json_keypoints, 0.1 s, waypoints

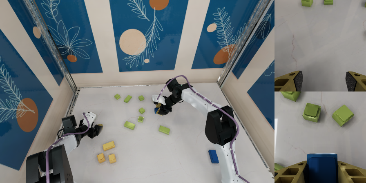R 453 -45 80, 3 59 -80, 100 -4 1, 31. L 376 323 75, 71 -42 -57, -52 -85 -2, 54. Camera -56 76 814, 68 0 -74, -2 -100 -3
{"right": {"points": [450.0, -116.2, 176.4, 428.0, -44.0, 79.8, 478.8, -45.8, 80.2]}, "left": {"points": [291.0, 373.7, 143.3, 356.4, 291.6, 74.3, 395.1, 355.3, 75.4]}}

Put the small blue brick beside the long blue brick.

{"right": {"points": [412.3, -159.9, 175.3, 418.8, -90.0, 77.4, 438.2, -95.0, 77.2]}, "left": {"points": [284.8, 371.2, 149.1, 344.8, 283.6, 81.5, 387.4, 346.0, 80.8]}}
